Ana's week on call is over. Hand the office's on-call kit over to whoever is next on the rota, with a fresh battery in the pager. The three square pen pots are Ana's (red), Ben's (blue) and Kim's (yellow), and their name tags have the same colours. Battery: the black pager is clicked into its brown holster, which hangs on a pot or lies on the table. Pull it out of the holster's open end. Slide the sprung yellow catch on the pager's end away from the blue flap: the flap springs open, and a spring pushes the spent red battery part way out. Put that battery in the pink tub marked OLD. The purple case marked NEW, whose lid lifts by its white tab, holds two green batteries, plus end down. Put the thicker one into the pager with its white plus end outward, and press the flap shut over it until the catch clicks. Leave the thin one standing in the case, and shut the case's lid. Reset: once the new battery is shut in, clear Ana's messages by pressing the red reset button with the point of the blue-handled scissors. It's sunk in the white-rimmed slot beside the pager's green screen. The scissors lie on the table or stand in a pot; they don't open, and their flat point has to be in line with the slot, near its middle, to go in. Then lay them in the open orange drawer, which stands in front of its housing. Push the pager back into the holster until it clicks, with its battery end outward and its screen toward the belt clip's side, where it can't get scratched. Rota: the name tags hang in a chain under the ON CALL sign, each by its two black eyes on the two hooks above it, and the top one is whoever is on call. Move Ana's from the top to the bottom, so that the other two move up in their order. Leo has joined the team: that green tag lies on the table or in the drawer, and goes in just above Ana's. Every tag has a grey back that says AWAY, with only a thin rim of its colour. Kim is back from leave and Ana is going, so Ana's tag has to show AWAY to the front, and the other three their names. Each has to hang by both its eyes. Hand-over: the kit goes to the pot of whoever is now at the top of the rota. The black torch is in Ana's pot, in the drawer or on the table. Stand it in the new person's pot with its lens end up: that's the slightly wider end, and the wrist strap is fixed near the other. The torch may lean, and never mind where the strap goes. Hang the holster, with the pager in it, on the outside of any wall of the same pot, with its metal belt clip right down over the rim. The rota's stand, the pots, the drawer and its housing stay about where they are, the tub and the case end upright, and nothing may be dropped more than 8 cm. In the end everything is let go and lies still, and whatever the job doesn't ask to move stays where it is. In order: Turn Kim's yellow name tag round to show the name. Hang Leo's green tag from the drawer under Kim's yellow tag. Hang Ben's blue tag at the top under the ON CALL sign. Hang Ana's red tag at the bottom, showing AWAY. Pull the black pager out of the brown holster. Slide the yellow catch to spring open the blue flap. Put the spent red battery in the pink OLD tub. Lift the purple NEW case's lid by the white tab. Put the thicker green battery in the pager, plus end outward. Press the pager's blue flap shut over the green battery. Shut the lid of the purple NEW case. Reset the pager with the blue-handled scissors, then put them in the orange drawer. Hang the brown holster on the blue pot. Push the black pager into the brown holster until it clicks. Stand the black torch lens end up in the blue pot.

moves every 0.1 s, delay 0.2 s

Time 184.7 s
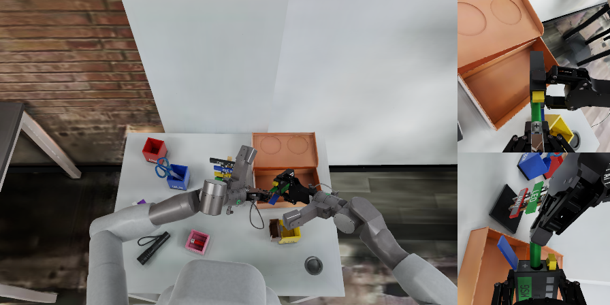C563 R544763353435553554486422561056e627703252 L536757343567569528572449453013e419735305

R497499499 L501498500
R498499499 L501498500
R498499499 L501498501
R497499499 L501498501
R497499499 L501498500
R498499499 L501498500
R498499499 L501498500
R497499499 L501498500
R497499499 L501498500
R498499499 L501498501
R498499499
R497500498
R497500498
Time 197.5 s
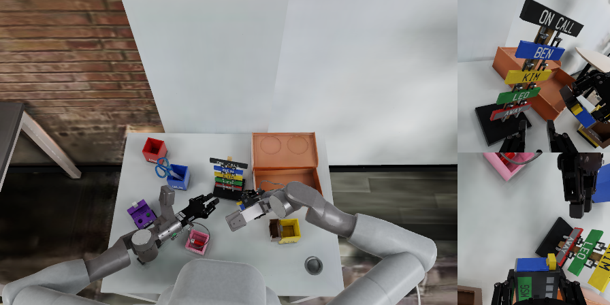C563 R514771336469593519458469585056e609708291 L486769342577518561562457434027e374725260

R476528491488511488490 L444506492501499504500
R481530494488512490490 L445506492501500505500
R484531497489513491490e459500523 L445506492501500505500
R491528498492509494490e473498514 L444505491501499505500
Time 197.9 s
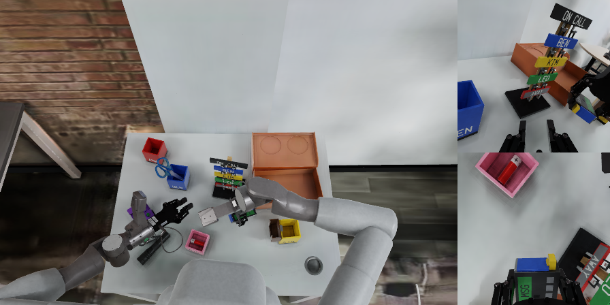C563 R506782333487599506469490594056e592710305 L465771339577521561564462433027e368709251

R497522502497504496490 L444505490501499505500
R500518501 L444505490500499505500
R500517498 L444505491500498505500
R500514498 L445505492499499505500
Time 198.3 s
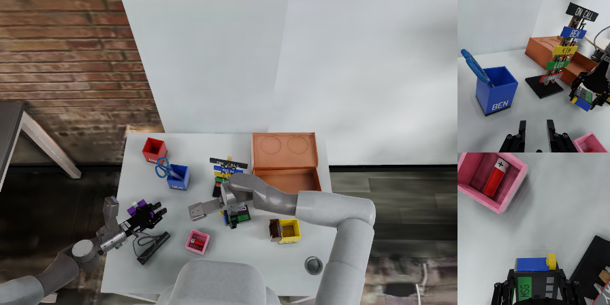C563 R503792332493600500477499597056e583711310 L440772334575525562566467433027e367695245

R500512499e499499501 L445506492499499505500
R500509499e499496501 L450509500498500502500
R501506500 L458513506497502500500
R501505500 L478512512498503498500
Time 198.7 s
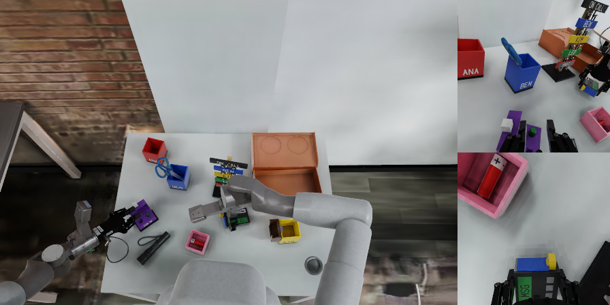C563 R503796332493600499477499597056e583712310 L422774332574529561568468434027e367691243

R501505500 L496509515499502497500
R501504500 L504504510
R501503500 L502500505
R501503499 L500498502
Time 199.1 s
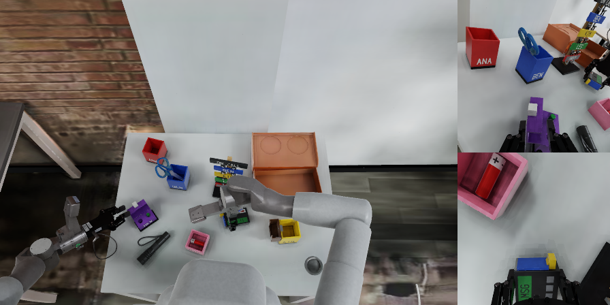C563 R503796332493600499477499597056e582712310 L417779335576529558565464433027e367695245

R501503499 L501498501
R501502499 L501499501
R501502499 L501499501
R501502499 L501498501
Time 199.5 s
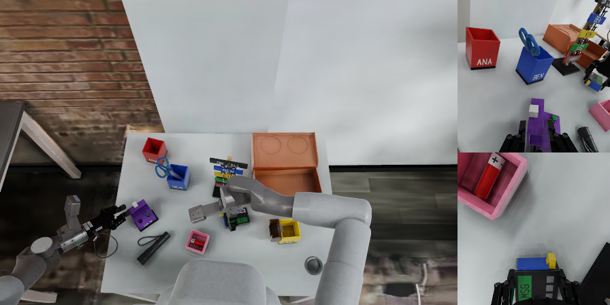C563 R503797332493600499477499597056e582712310 L417779336576529558565464433027e367696245

R501501499 L501498501
L501499501
L501499501
L501498501
L501498501
L501499502
R501500500500500500516 L501499502
R501500500500500500516 L501498501
R500500500500500500514 L501498501
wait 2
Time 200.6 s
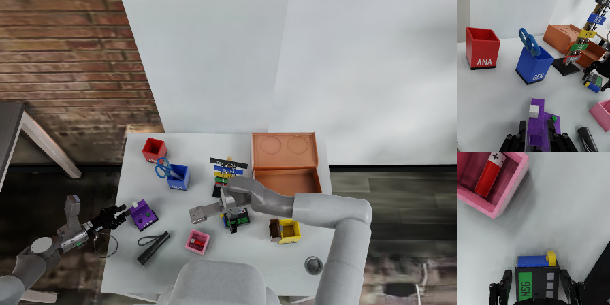C563 R504797332494600499477499597069e582712310 L417779336576529558565464433027e367696245

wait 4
R499490500 L504503504498499498500
R499481500 L508506508495498496500
R502469502501498504500 L513507511497498497500
R507461504502498506500 L514505513
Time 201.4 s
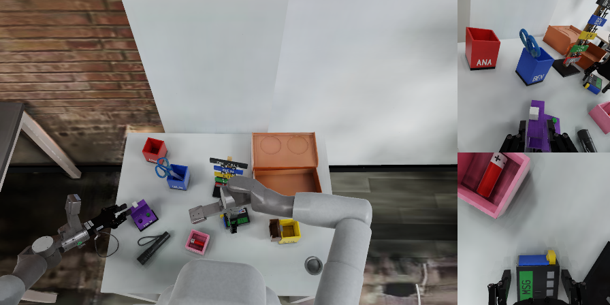C563 R503794331494600499477500597070e584710310 L419779337576528558564460435027e367698246

R514465507503496511500 L514500504507503505500
R517472508504493515500 L513495497514506511500
R522480508504494516500e547494468 L510493491519507514500
R521483507504495516500e542496466 L510493487521508516500
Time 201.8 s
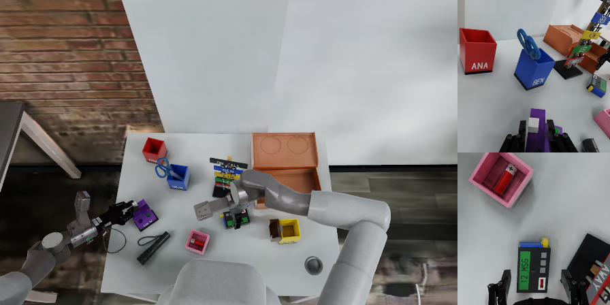C563 R507780334475597502469490594070e597706302 L424779339576528558564477427027e367699247

R522486508504495515500 L510497484522508517500
R522487508504494515500 L510499483522508516500
R522490509503494516500 L510502483521508516500
R523492510503495516500 L510504483521508516500
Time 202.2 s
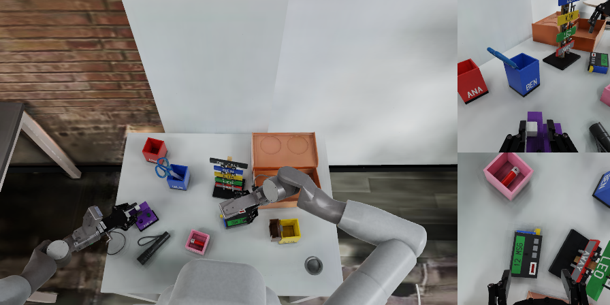C563 R514774336456590503463478590070e610705291 L428778334576528558557515419027e367697246

R525495513503495515500 L509507484521508516500
R525497513503495515500 L509509485521508516500
R525499515503495516500 L508512487521507516500
R525501515503495516500 L508514488521507516500
